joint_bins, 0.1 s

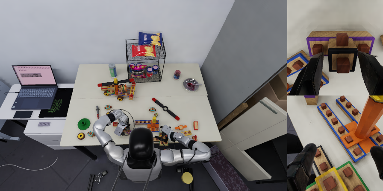R joints -6 -98 42 -32 58 -9 16, 204 -127 88, 40 71 -57, 87 -49 0, 70. L joints -92 55 -91 5 38 -67 -46, 249 126 55, 0 1 -100, 50 87 1, 45. Camera -157 8 1169, 53 -2 -85, -1 -100 2

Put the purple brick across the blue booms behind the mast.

128 128 128 128 128 128 128 214 127 129 127 127 126 128 127 141
